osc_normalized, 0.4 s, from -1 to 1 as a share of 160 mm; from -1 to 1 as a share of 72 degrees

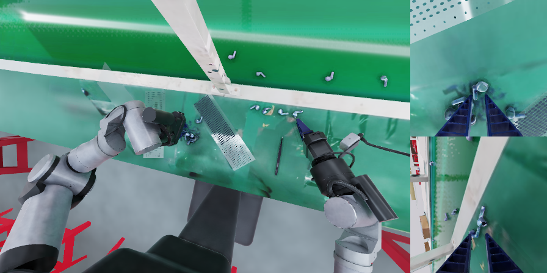R 426 -223 34, 74 39 -55, -44 -35 -83, 21. L 319 169 17, 0 0 -100, 99 -16 0, 20. Camera 365 -74 686, -8 23 -97, 21 -95 -24

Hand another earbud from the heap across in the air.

[-0.079, 0.081, 0.132, -0.009, 0.009, 0.085, 0.50, 0.003, -0.004, 0.013, 0.001, -0.004, 0.001, 1.00]
